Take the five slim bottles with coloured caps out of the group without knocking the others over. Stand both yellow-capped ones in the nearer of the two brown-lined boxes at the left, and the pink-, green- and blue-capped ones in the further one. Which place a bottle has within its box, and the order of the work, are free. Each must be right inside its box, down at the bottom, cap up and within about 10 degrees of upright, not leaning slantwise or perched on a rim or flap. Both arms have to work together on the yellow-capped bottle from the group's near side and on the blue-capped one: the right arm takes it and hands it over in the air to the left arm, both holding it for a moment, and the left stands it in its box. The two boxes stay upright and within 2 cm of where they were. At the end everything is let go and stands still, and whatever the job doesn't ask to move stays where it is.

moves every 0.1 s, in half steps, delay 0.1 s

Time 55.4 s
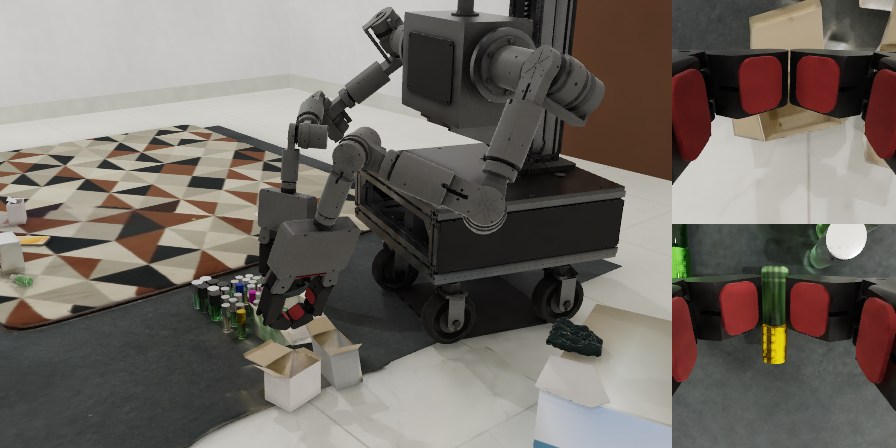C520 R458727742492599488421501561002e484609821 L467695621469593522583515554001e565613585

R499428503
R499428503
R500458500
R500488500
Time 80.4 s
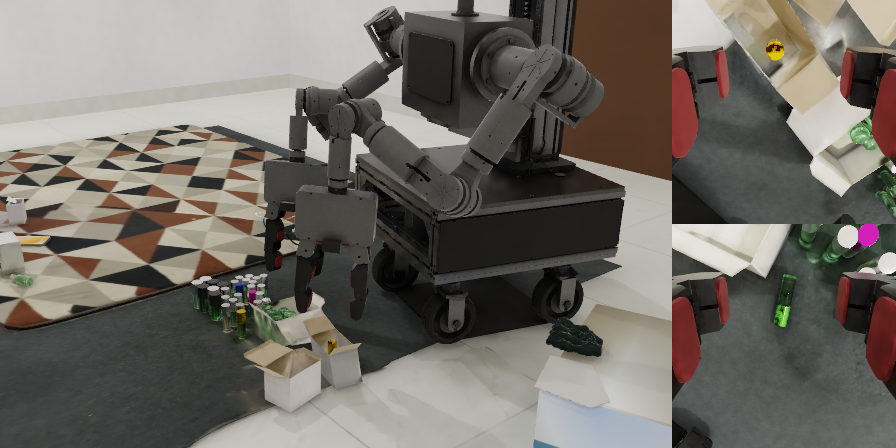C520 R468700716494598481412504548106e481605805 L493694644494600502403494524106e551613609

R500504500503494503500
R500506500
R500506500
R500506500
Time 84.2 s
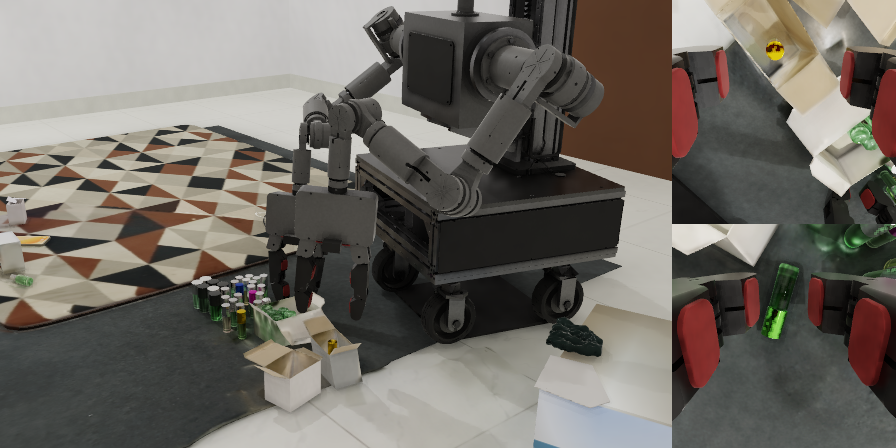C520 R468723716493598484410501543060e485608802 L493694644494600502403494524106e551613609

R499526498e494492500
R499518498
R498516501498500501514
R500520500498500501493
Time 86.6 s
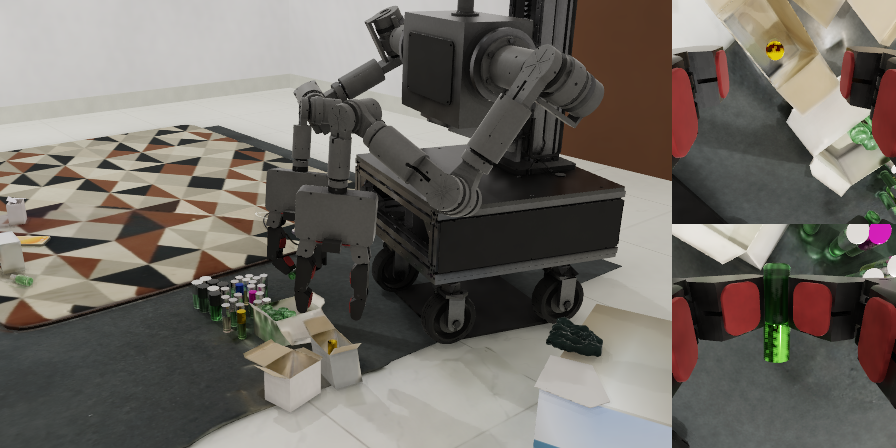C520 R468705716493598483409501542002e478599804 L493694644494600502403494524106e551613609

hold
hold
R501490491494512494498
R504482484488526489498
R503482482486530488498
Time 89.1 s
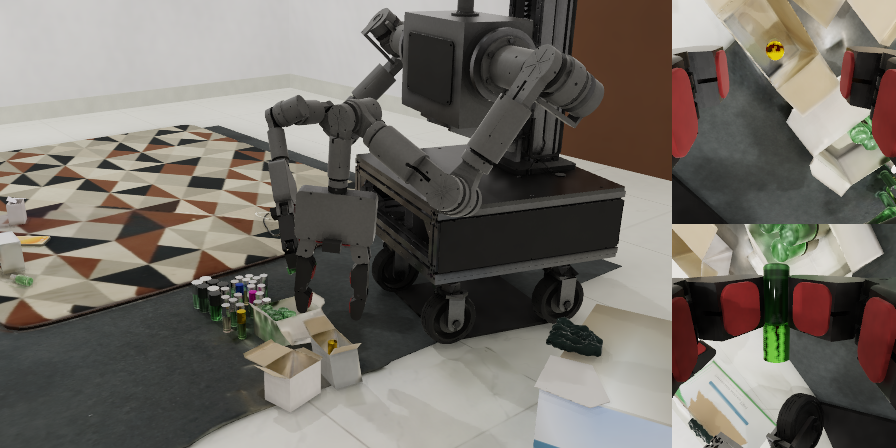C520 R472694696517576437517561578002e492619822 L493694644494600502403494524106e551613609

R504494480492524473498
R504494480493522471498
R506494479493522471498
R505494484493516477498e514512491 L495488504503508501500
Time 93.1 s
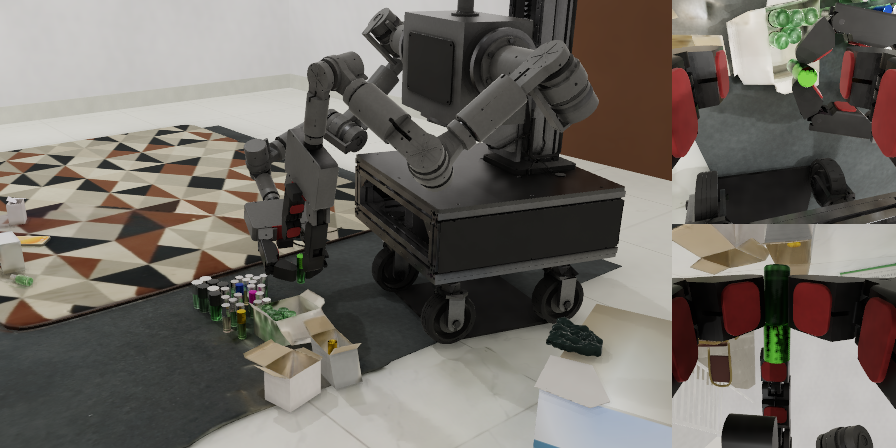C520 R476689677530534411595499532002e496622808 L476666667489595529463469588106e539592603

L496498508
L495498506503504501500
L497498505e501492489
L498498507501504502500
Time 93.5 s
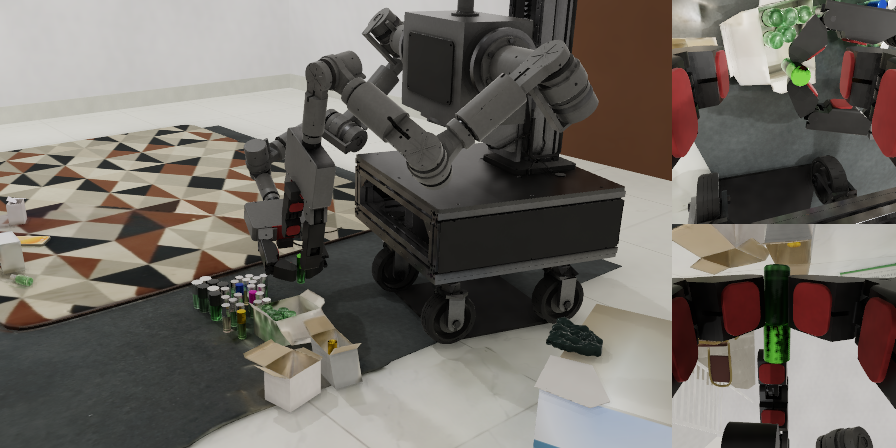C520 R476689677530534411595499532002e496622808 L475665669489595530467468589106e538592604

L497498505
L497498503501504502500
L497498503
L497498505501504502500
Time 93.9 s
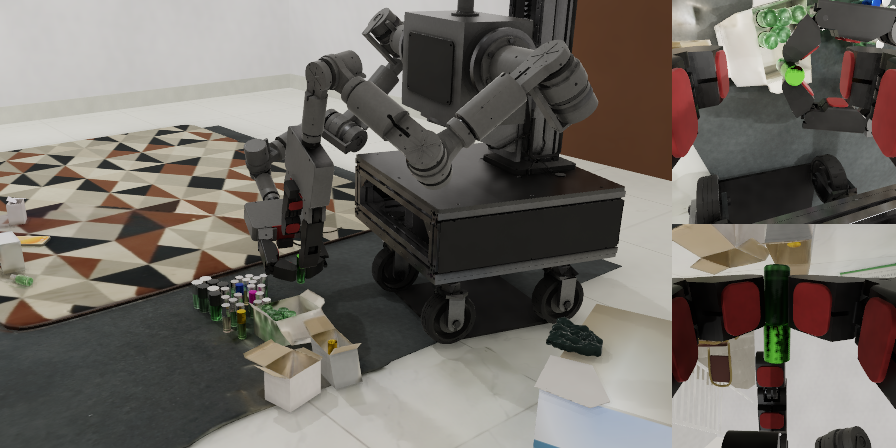C520 R476689677530534411595499532002e496622808 L474665670488594531469467589106e538591603

L497500505
L497500505
L499498503500504500500
L497498503
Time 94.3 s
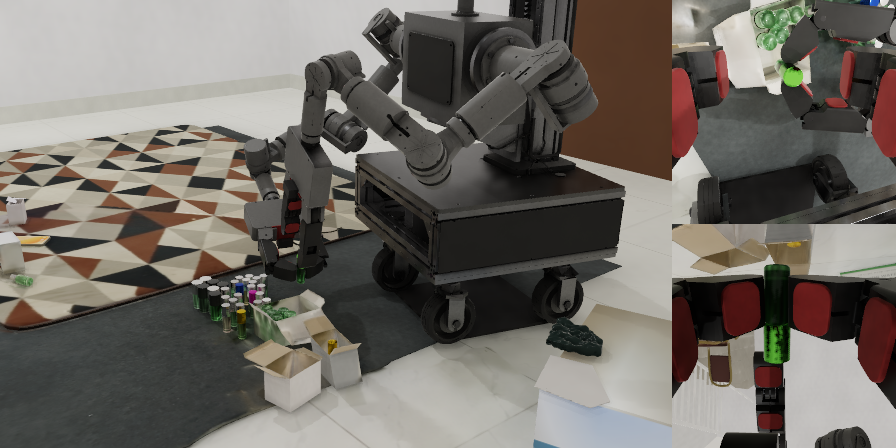C520 R476689677530534411595499532002e496622808 L474665670488594531471467590106e538590603

L497498503501504502500
L497498505
hold
hold
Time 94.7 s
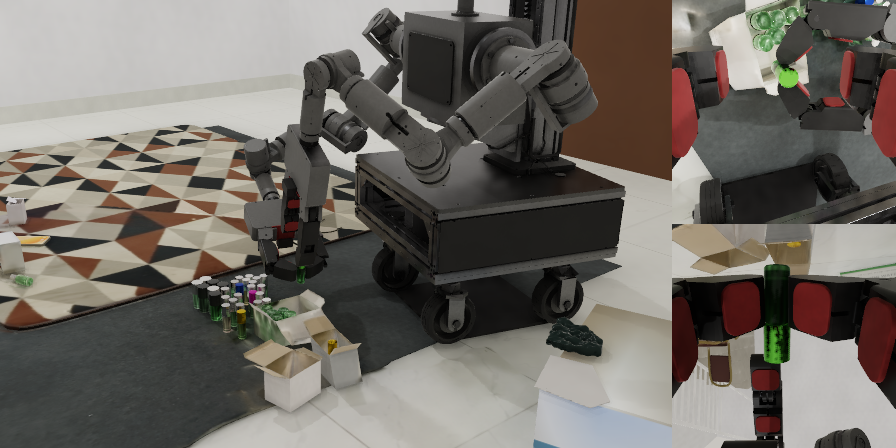C520 R476689677530534411595499532002e496622808 L473664671488594532473466590106e538590603

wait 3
L505508509502500499480
L511516515502502499480
L514520519501502497514
L514520519
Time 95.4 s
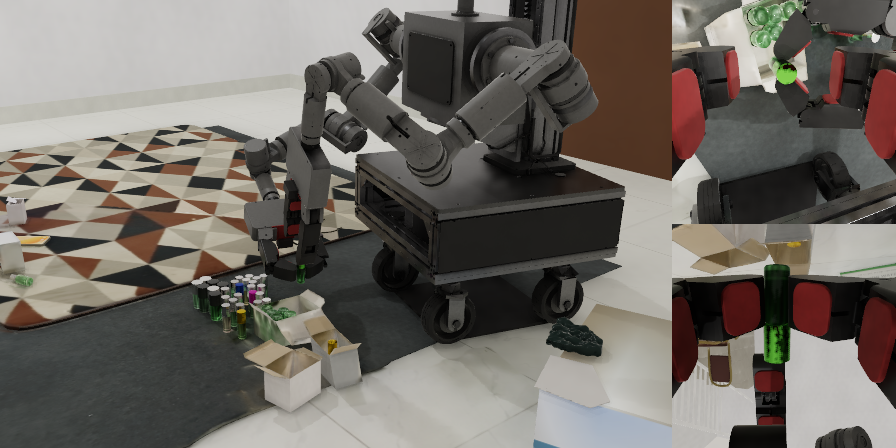C520 R476689677530534411595499532002e496622808 L475666673489594533474466590087e538591604

L511516515
L504518511500500500491
L499522509500500500483
L496522508500500500519
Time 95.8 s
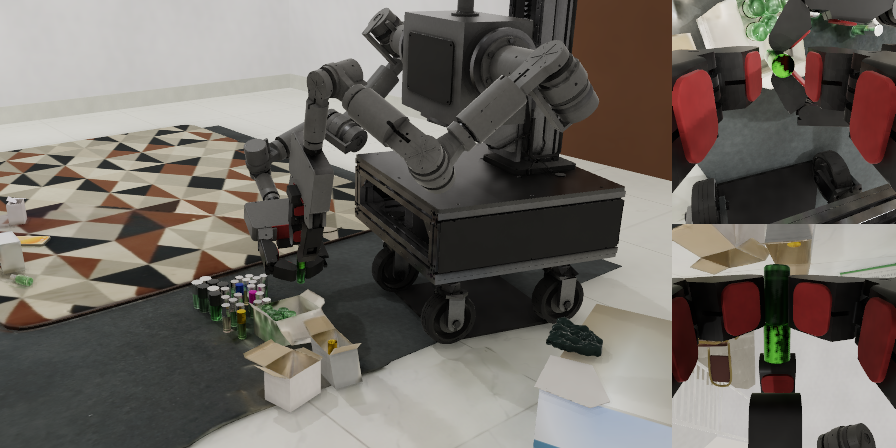C520 R476689677530534411595499532002e496622808 L476670676489594533474466590061e539594605

L498520507
L498516507500500500495
L498516507500500500489
L498516507
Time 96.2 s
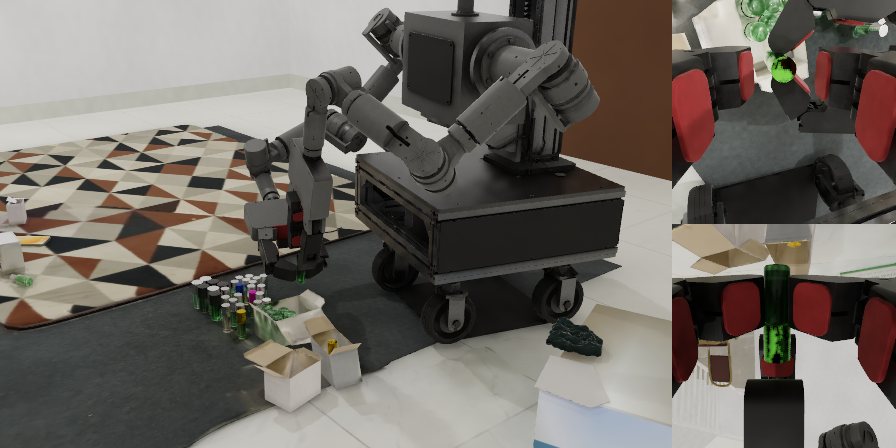C520 R476689677530534411595499532002e496622808 L476674677490594533474466590051e539595606

L499514504500500500519
L499508504
L499508503500500500494
L499510503
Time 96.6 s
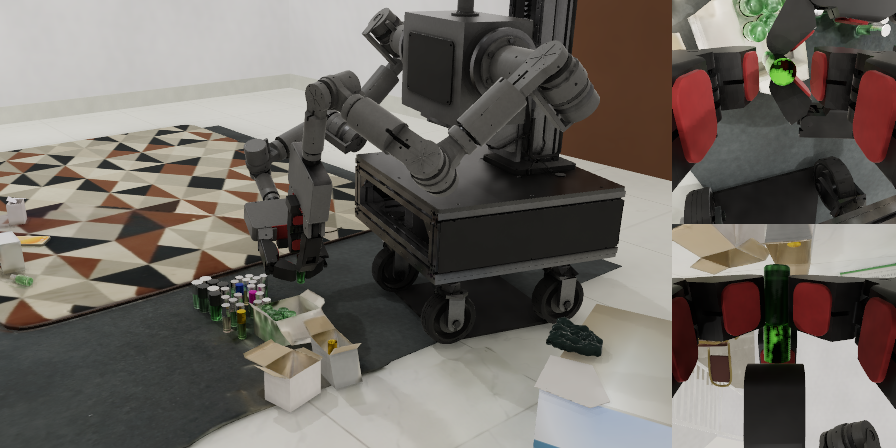C520 R476689677530534411595499532002e496622808 L475676678489594533474466590055e540596607

L499510504500500500494
L499508504
L499508503500500500468
L499508503500500500460
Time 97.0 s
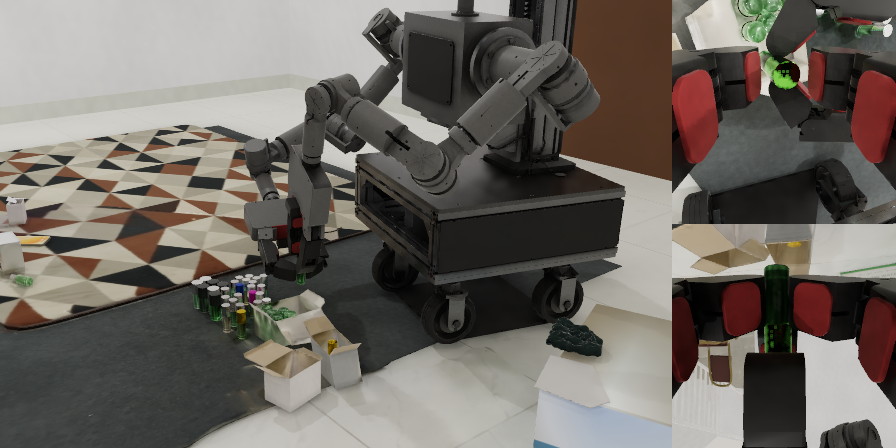C520 R476688677530534411595499532002e496622808 L475678679489594533474466590037e540597607

L499506503500500500491
L499506503
L499506504
L499504504
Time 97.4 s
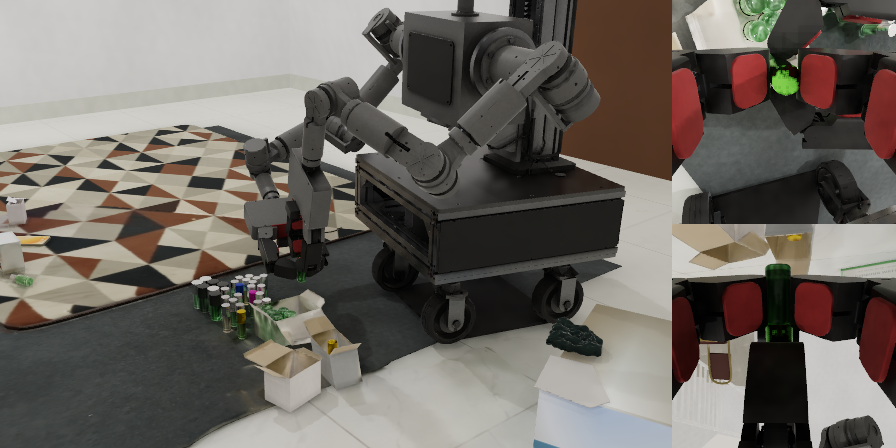C520 R476687676531533411595499532002e496622807 L475680679490594532474466590003e540598608

L499504503
L499504503
hold
L499502503
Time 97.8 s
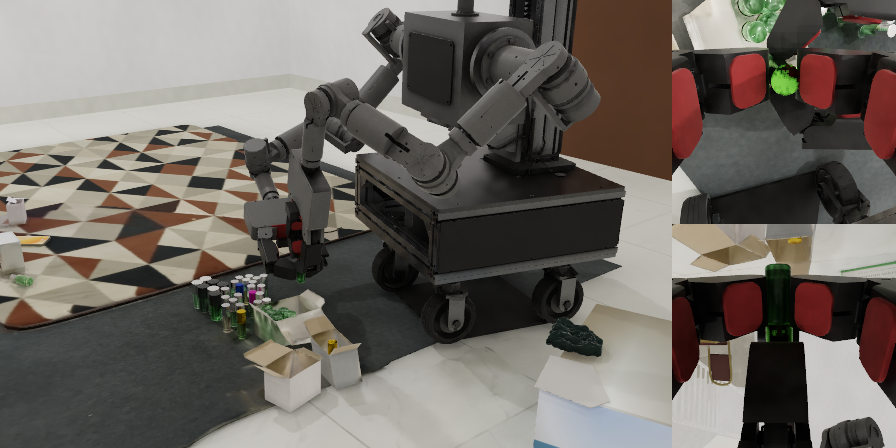C520 R476688677530534411595499532002e496622808 L475680679490594532474466590003e540598608

L499504503
L499504503
L501504502
L501504502
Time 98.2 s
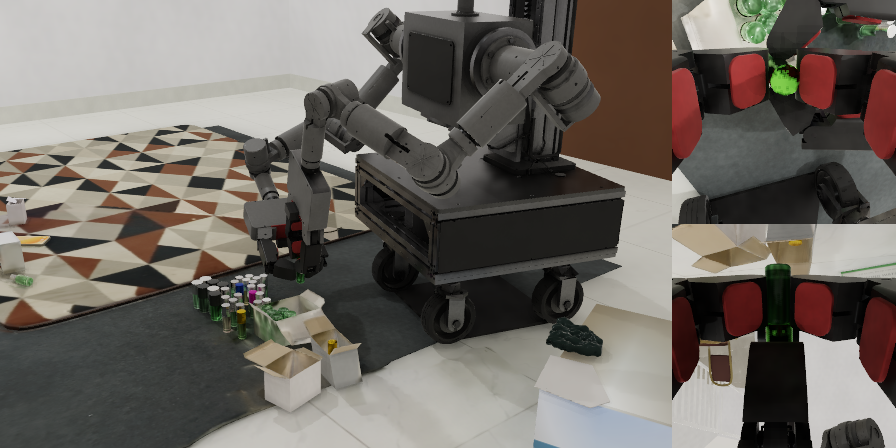C520 R476688677530534411595499532002e496622808 L475681680489594533474466590003e540598608

L499504503
hold
L500502500e502508508
L501502502e502508508
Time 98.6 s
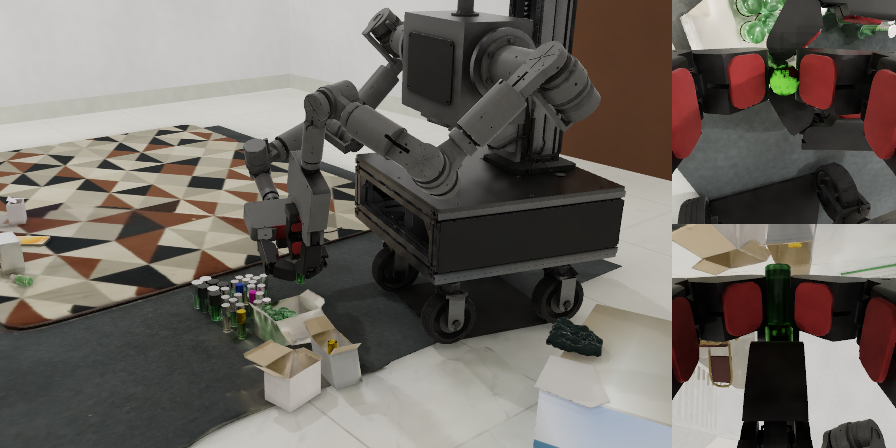C520 R476689677530534411595499532002e496622808 L475682680490594532474466590003e540599609

hold
hold
hold
hold
R495496510500500500538
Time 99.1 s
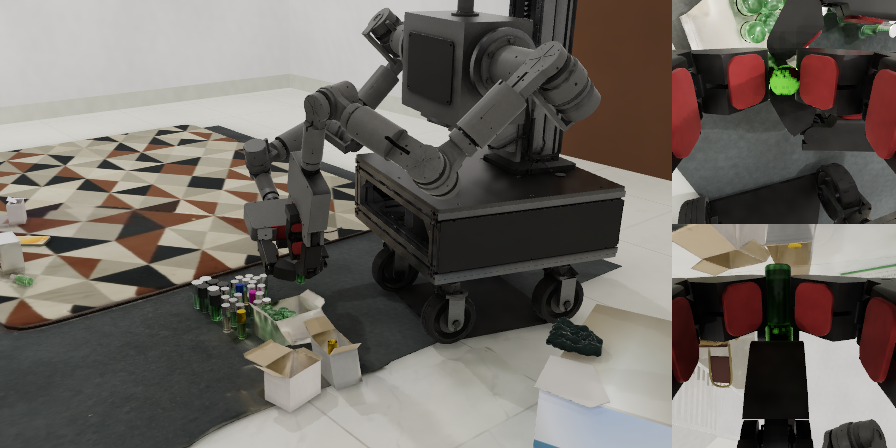C520 R476689677530534411595499532002e496622808 L475682680490594532474466590003e540599609

R489492518500500500538
R491492518500500500527
R490498516500500500535
R490500516500500500540
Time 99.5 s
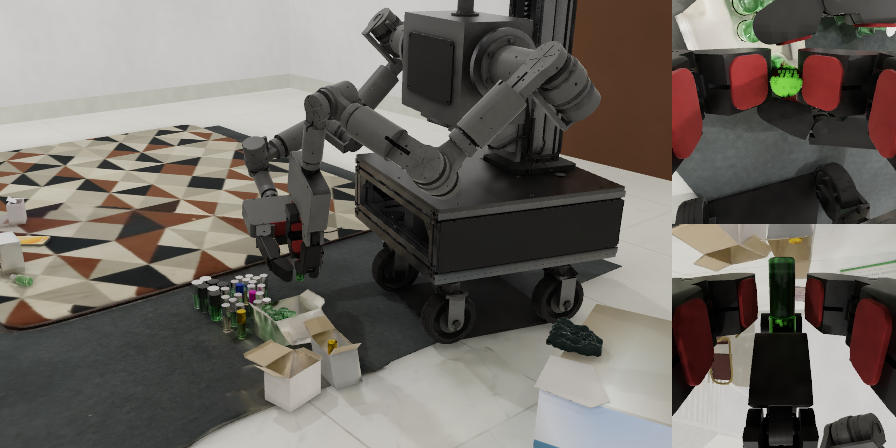C520 R475687680531534411595499532057e495621809 L475682681489594533475465590002e540599610

R491504519500500500540 L501494496
R492508521500500500539 L501490496
R491510524500500500516 L502486493
R491508526 L502482493
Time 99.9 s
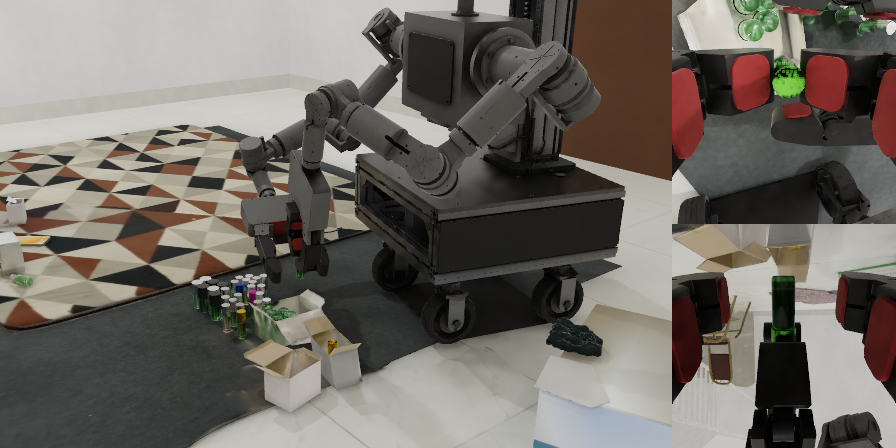C520 R473688684531533411595498532106e494621811 L475681680490594533475466590002e540599609

R490506528 L502480493
R491506524 L500482494
R491504524 L502486487
R491502526 L506488479
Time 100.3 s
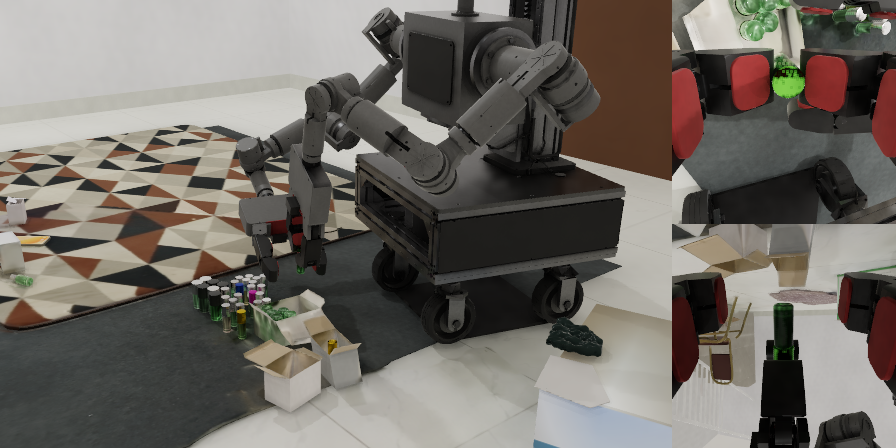C520 R472689689531533411595499532106e493620812 L475677679490594533475465590002e540598608

R490502528 L509490474
R490502528 L509490476
R490502528 L509490476
R493502523 L507492481
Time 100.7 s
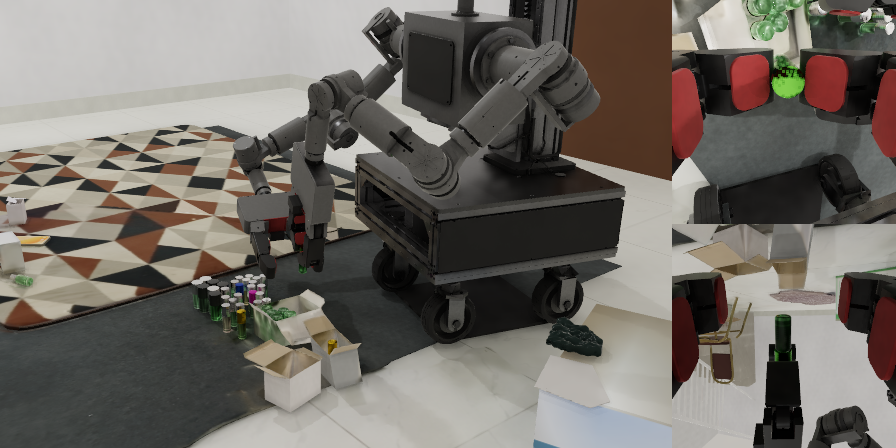C520 R470689694531533411595499532106e492619815 L477675674490594533475465590002e541598605

R485504513504506501500 L500500481499494496498
R475506508507510502500 L497506478498488494498
R473510506507512502500 L495508476498486494498
R471510507509514501500 L495510476496488495498
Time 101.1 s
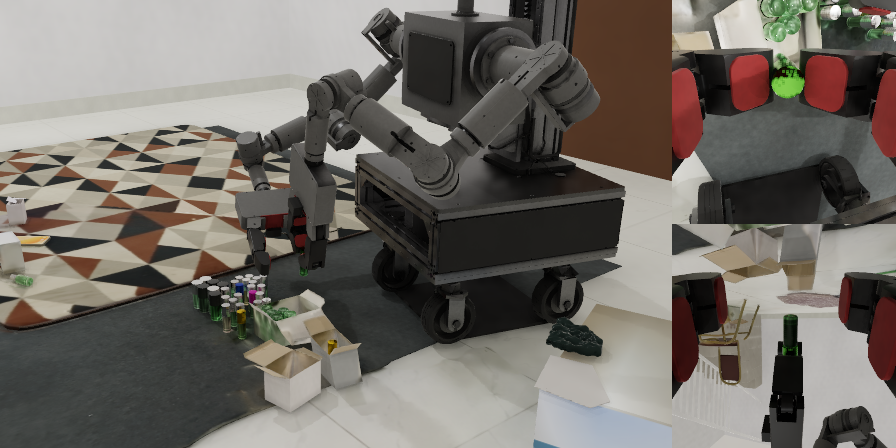C520 R466689696526536410596499528106e494621820 L477675670490594532469467589002e541597603

R475508508509512501500 L497508478496488495498
R475508508507512502500 L496508480499488496498
R473510508507512502500 L495508478499488496498
R471510507507514502500 L495508476498488494498
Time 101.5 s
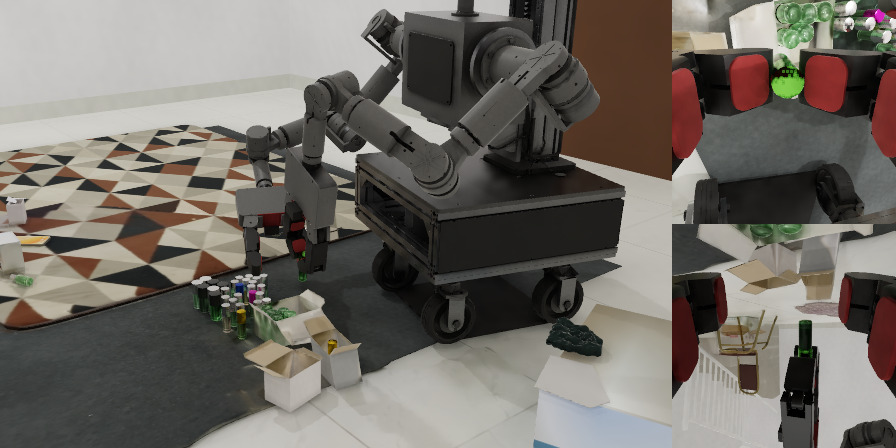C520 R460690697518540410598498519106e499624826 L476676666491595529461470587002e541597603

R471508507507514502500e526514515 L495510476496488495498
R475508506507512502500 L496508480496488495498
R475510506505512503500 L496508480498488494498
R473508506505514503500 L495508478499488496498
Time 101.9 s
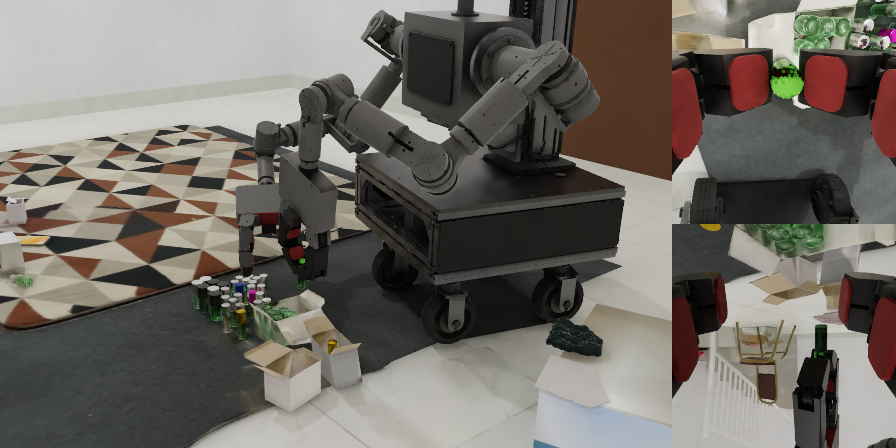C520 R455691698509545411600499509106e504627829 L476679660492596526452473584002e541596603

R471510507505514503500 L495508476497486497498
R471508507505514503500 L497510476496486495498
R475508506504512501500 L496510480496488495498
R475508506503514501500 L496508480499488496498
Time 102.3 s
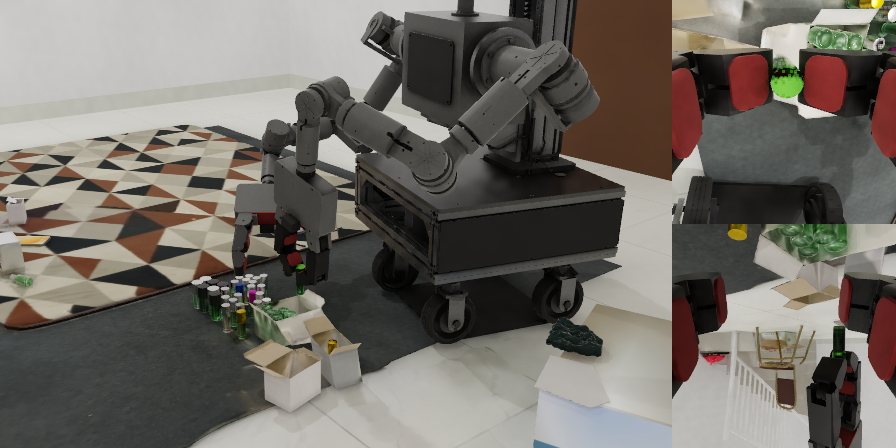C520 R449693699500547412600500500106e508628832 L475681656493597524443477579002e541596603

R473508506503514503500 L495508478499488496498
R473508506503514503500 L495508476496486495498
R471508507503514503500 L495510476496486495498
R473506506503514503500 L496508480497488497498
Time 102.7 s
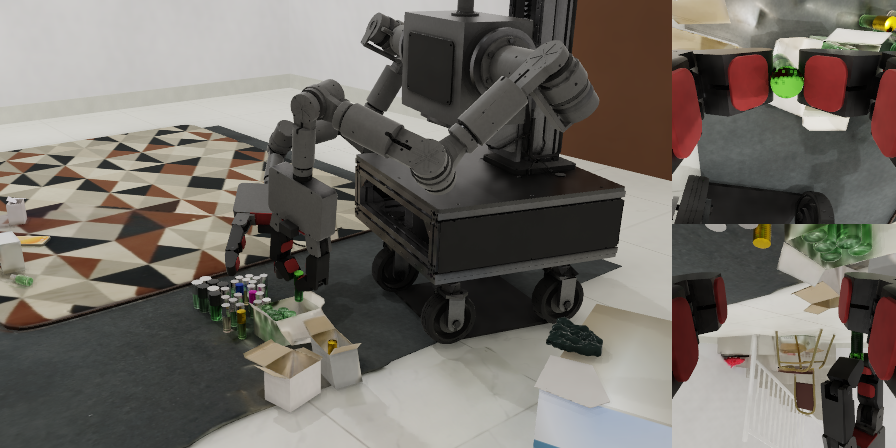C520 R444694700490549413599501490106e511629834 L474683651494598521436480574002e540595603

R475506506503514503500 L496508480497488497498
R473508506501514502500 L495508478497488497498
R471508507501514502500 L495510476497488497498
R472508504501514504500 L495510476497486497498
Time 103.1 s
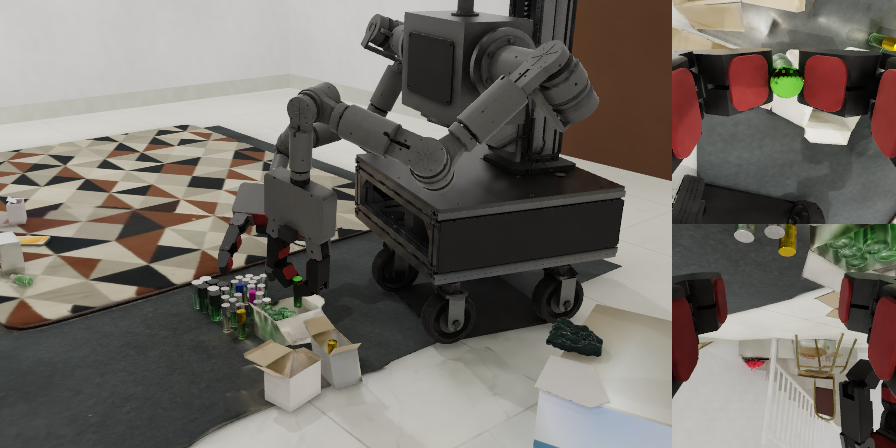C520 R438695702481550416598503479106e515631835 L473685647495598519429484569002e540594603

R474506504501514504500 L495508478499488496498e496488493
R475506506501514502500 L496508480499488496498e496486493
R473506506499514504500 L494506481497488497498
R472506504499514504500 L495508478497486497498
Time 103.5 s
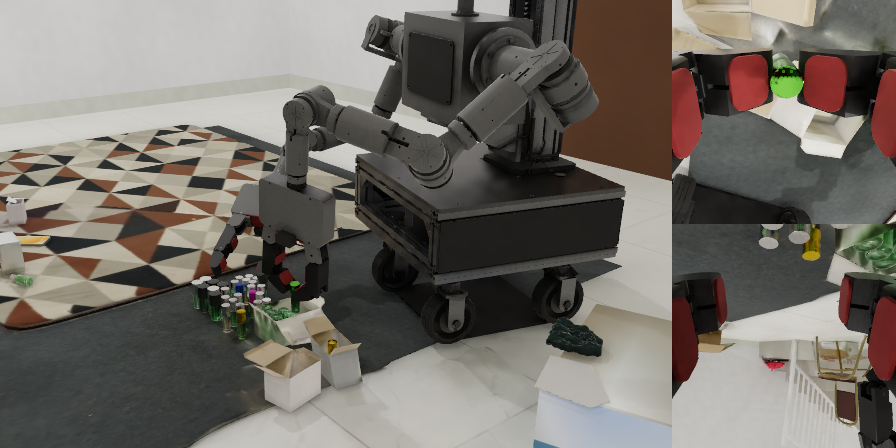C520 R432697703471550418595505470106e520633834 L472686643496598517423486562002e539592602

R472506504499514503500 L495508476497486497498
R475506506499512503500 L495508478497488497498
R486510502501506502500 L495508478497488497498
R496516501 L495510476497486497498
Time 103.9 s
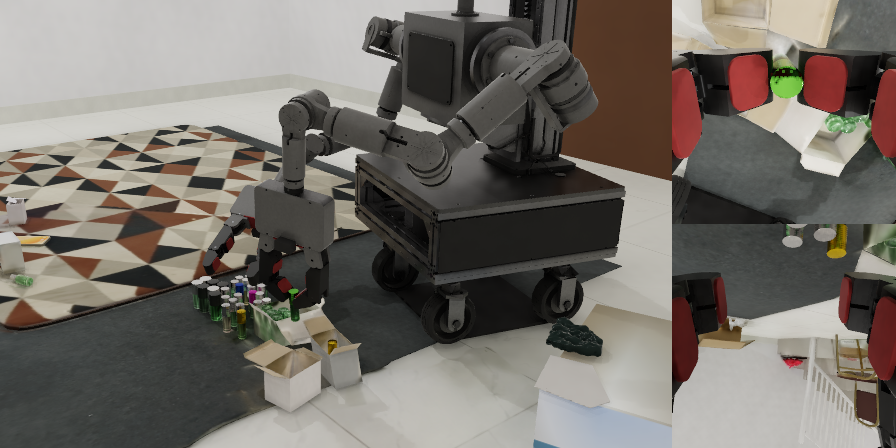C520 R427697703463548420592507462106e524634832 L472688637497599514417490555002e538591602

R498518501 L494510475495484497498
R500518500 L494510475495484497498
R500510500 L497506482497490497498
L497506484497492497498
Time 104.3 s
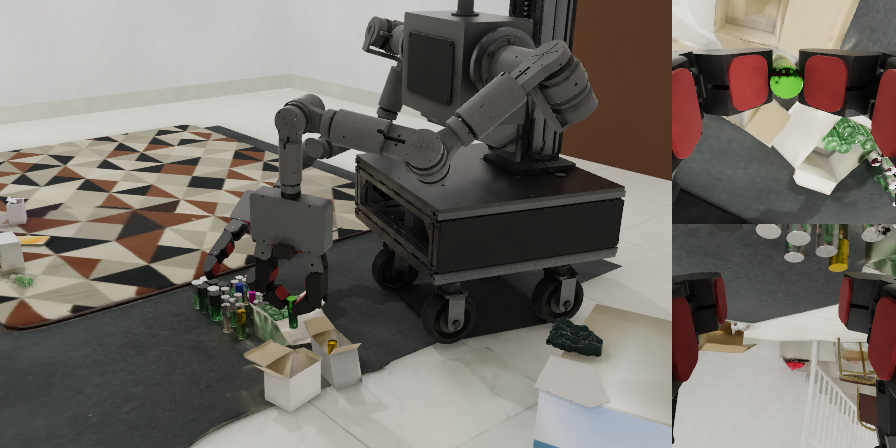C520 R427701704463549421592507461106e524634831 L471690632498599511411494546002e538590603

L495506483497490499498
L495508483497488499498
L497508482497490499498
L497506484497492499498
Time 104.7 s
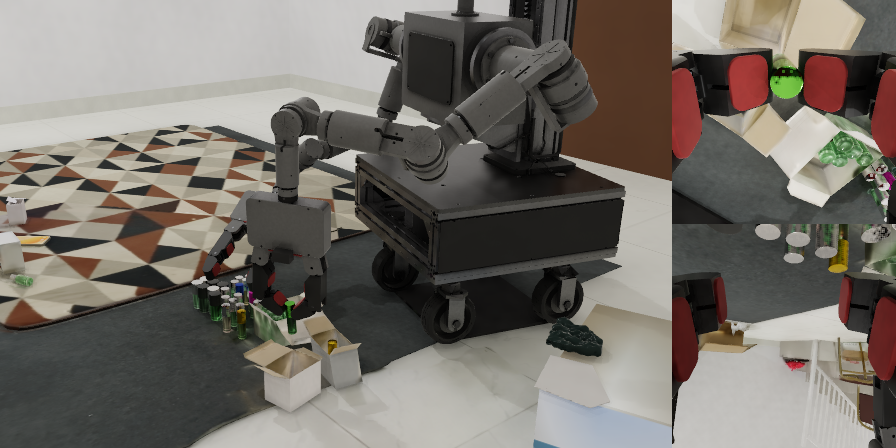C520 R427701704463549421592507461106e524634831 L470692629499600509408496540002e537588604

L496504487499492498498e496486499
L497504490499492498498e495486497
L498502492497494499498
L497504490497494499498
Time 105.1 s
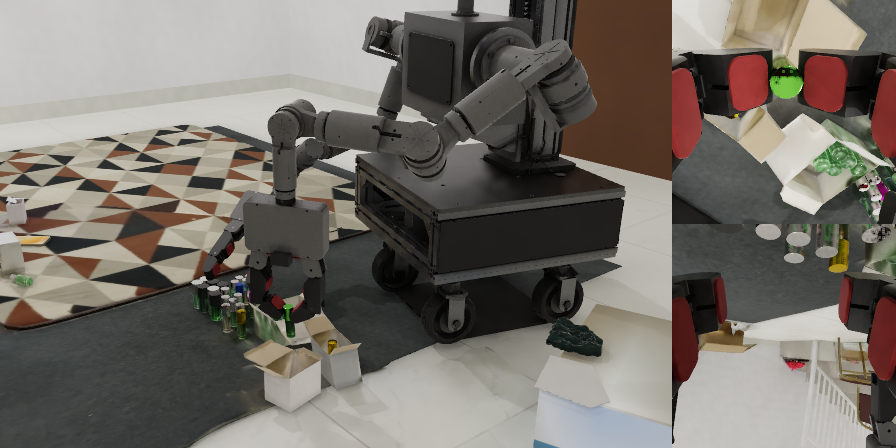C520 R427701704463549421592507461106e524634831 L469693627500600508406497535002e536587604

L497504490
L498502492500494500498
L498502492
L498504492497496499498
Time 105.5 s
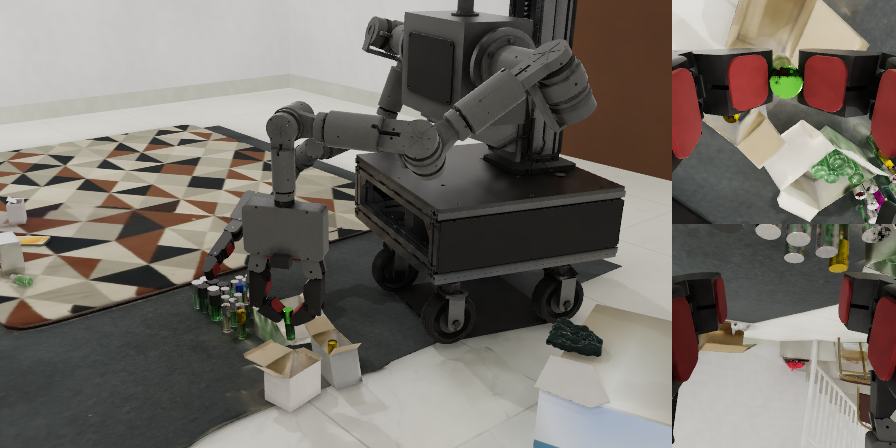C520 R427701704463549421592507461106e524634831 L469694625500600507405498532002e536586604

L498504494
L498500494500496500498
L499500496
L499502496500496500498
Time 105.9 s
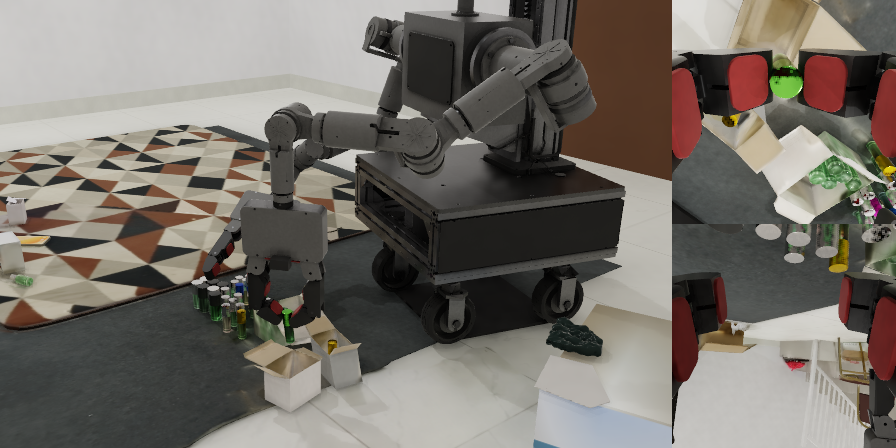C520 R427701704463549421592507461106e524634831 L469694623500600506404499530002e535585605

L498502494
L499502496497498499498
L501502496497496499498
L498502494
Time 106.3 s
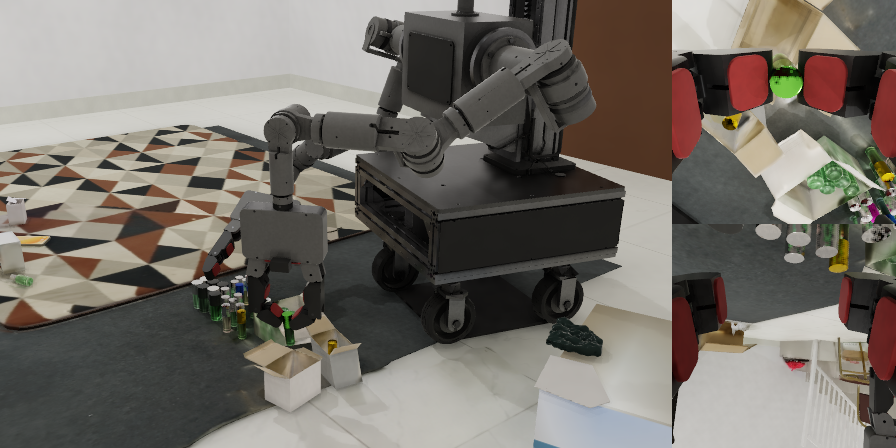C520 R427701704463549421592507461106e524634831 L469695622501600505404500527002e535585605

L498502494
L499502496500498500498
L499500496
L499500496500496500498
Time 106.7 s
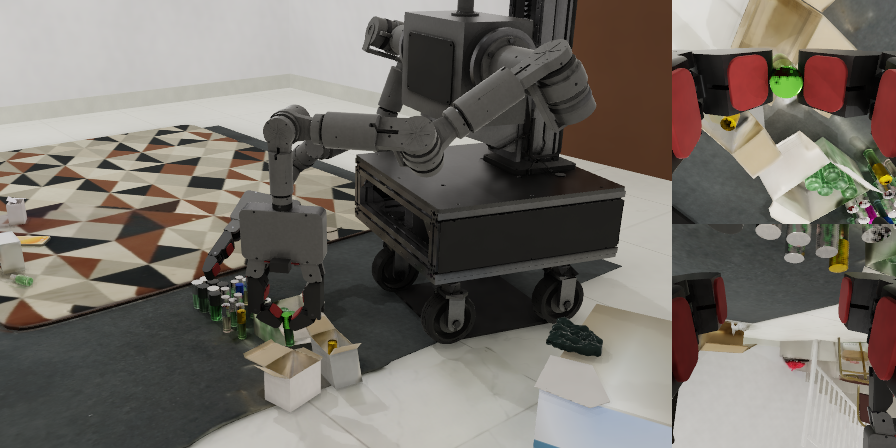C520 R427701704463549421592507461106e524634831 L469695622501600505403500526002e535584605

L499502496
Le496490501
Le496490501
hold
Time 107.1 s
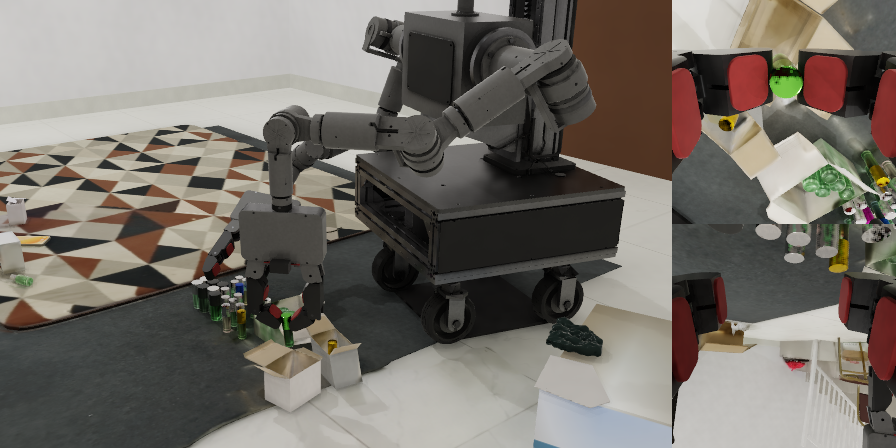C520 R427701704463549421592507461106e524634831 L468695621501600505403500525002e535584605

hold
hold
L499510496497500503498
L498522492495500506498
L501524491495500504498
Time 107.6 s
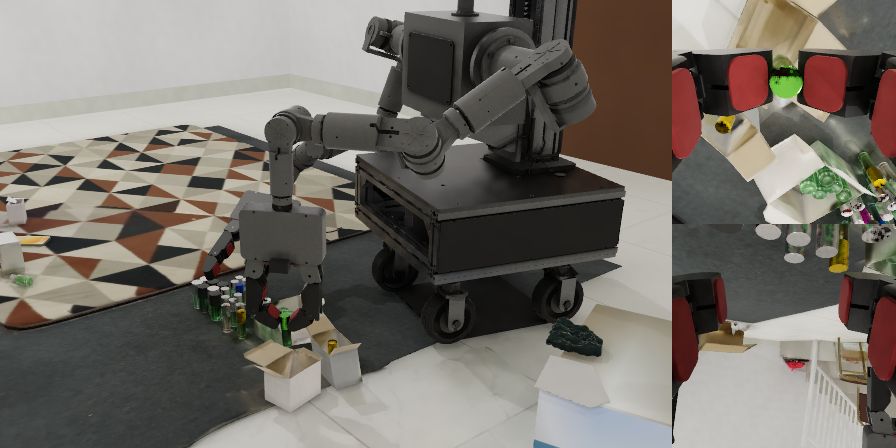C520 R427701704463549421592507461106e524634831 L467696621499600504403498524002e536585604

L502526493497500503498
L501526496
L501530496497500503498
L499526496
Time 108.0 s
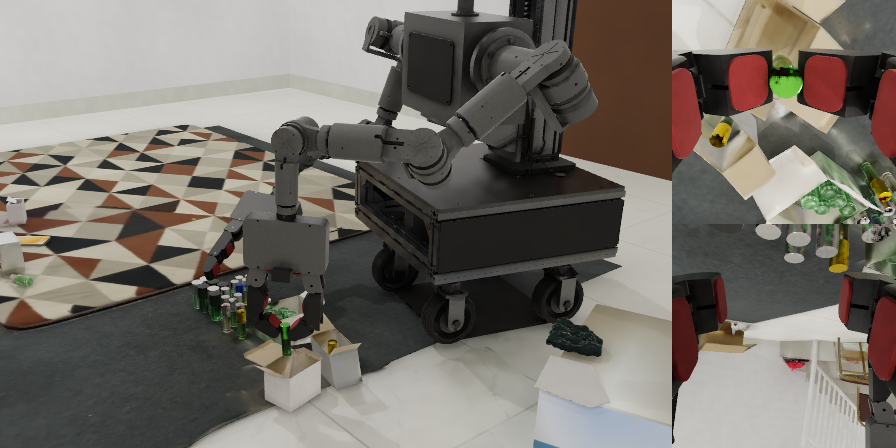C520 R427701704463549421592507461106e524634831 L468701620497600502403496524002e538590603

L499526498
L500526500
L500528500e508520506
L502530499e508522506
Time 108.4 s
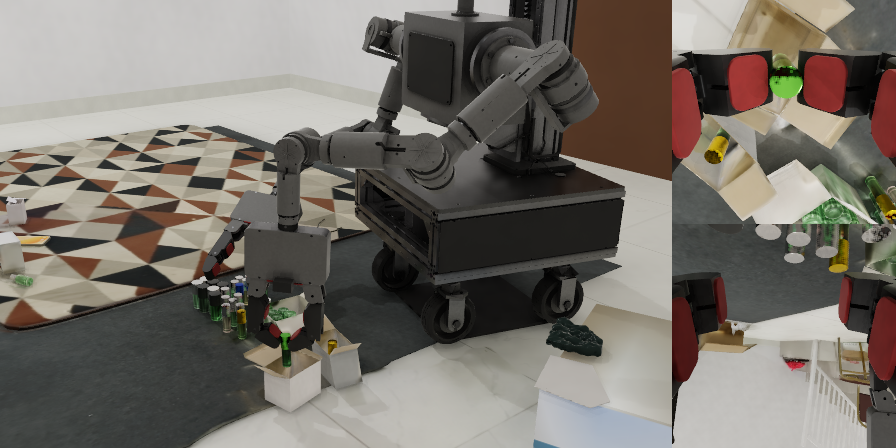C520 R427701704463549421592507461106e524634831 L468707618496600500403496524002e539593603

L502530499e508518504
L500528500e507514502
L498526501e504512501
L498508501501500502514e505508494
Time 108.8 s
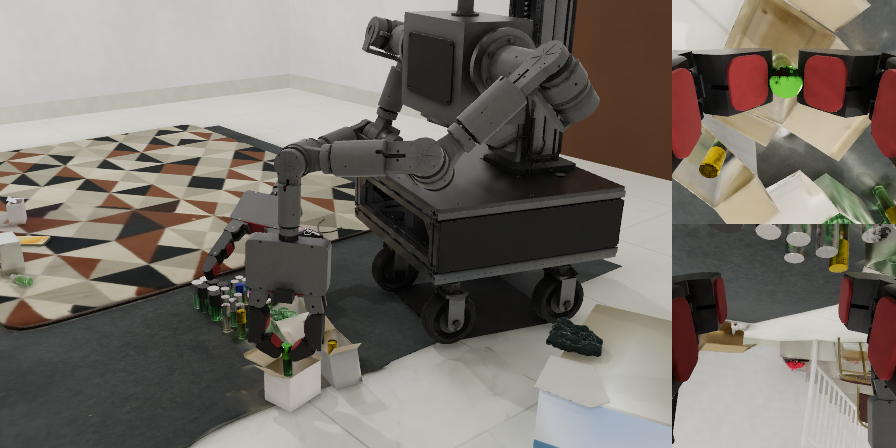C520 R427701704463549421592507461106e524634831 L468713618496600500403496524002e539595605

L500488500501500502508e507504487
L503484501500500500515
L502484499500500500514
L500484500500500500508
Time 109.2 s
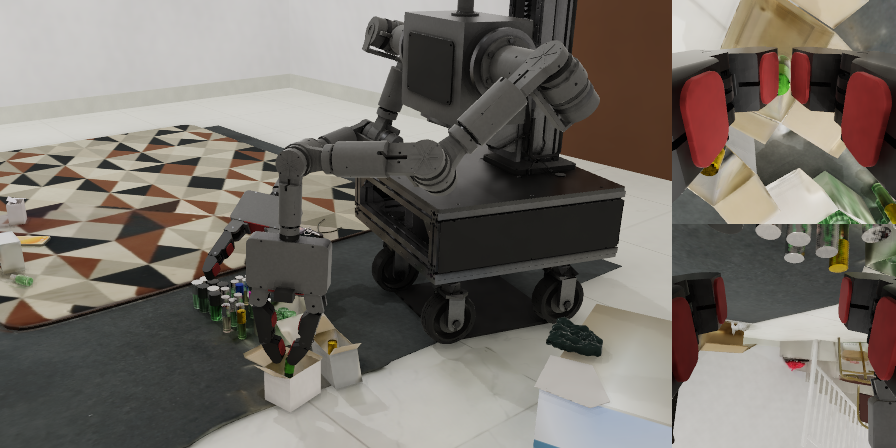C520 R427701704463549421592507461106e524634831 L468711619495600501403495524019e540596605

L500482500500500500510
L500478500500500500516
L500476500500500500525
L500466500500500500520
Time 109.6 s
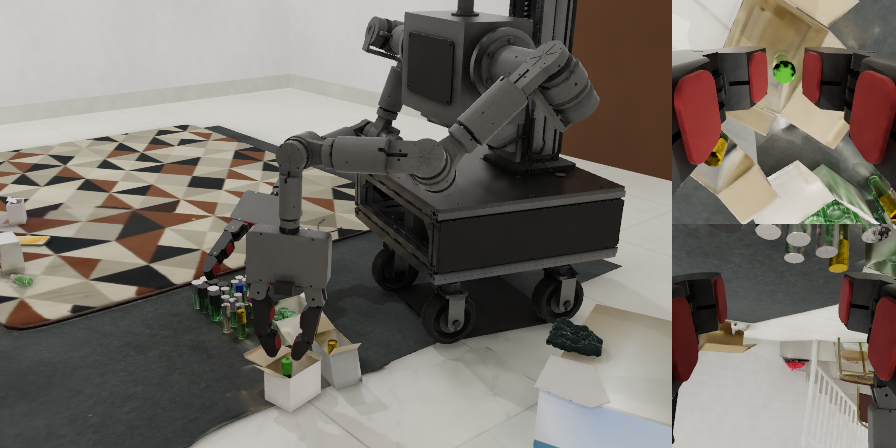C520 R427701704463549421592507461106e524634831 L468707619495600501403495525025e540595603

L500456500500500500539
L500450500500500500540
L500446500500500500540
L499468498500500500528
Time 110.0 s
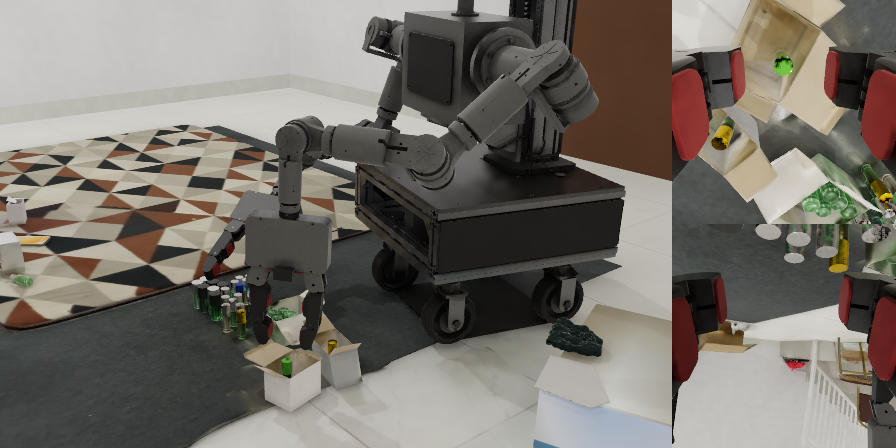C520 R427701704463549421592507461106e524634831 L468698619495600501403495525089e539592602

L500492500500500500512
hold
hold
hold
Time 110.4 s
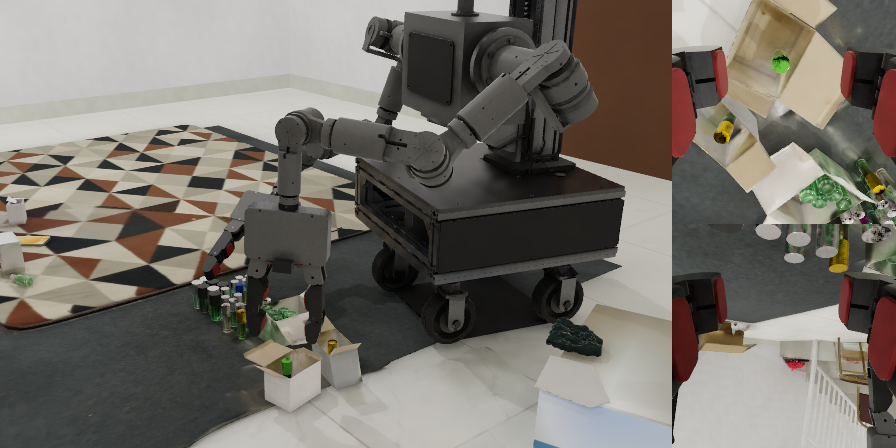C520 R427701704463549421592507461106e524634831 L467695619495600501403495525106e539591601

hold
R499498496497496505500 L495500510501512504500
R500496492497492509500 L488498521502524508500
R498494494496494508500 L491500518502520506500
R498496494497492509500 L493502517504520505500
R498496494497490511500 L489500520504526507500
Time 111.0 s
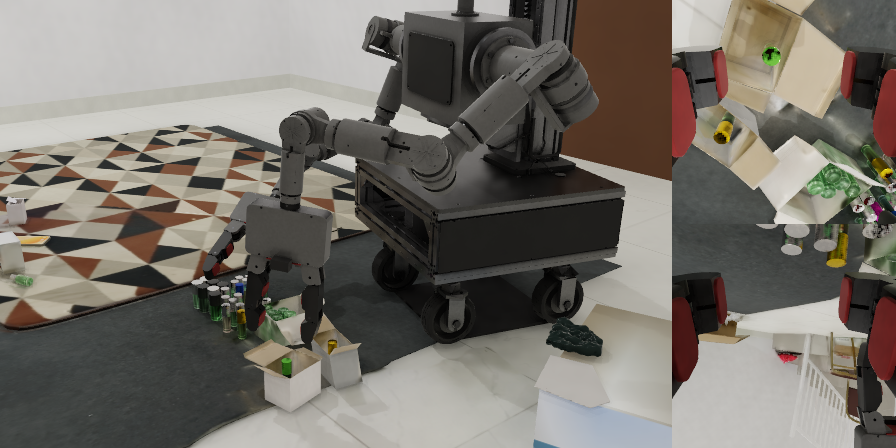C520 R428700702464545418593511465106e522634832 L466695622491600503407491537106e540593600

R498494494498492507500 L490500516502520508500
R500494494498492507500 L491500518502520508500
R500494492497490509500 L488500523502526508500
R500496494496492508500 L491500518502520506500
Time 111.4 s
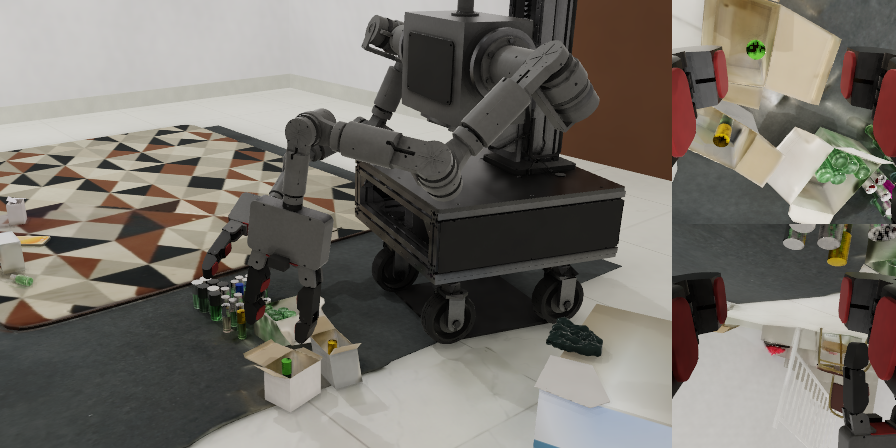C520 R427700701467541415594518472106e519633832 L464695626487599507415485551106e542595597

R501494491496492508500 L491500518502520508500
R499494490497490509500 L488500521501526510500
R500494492498492507500 L491502518500520508500
R500494492496492508500 L491500518500520508500
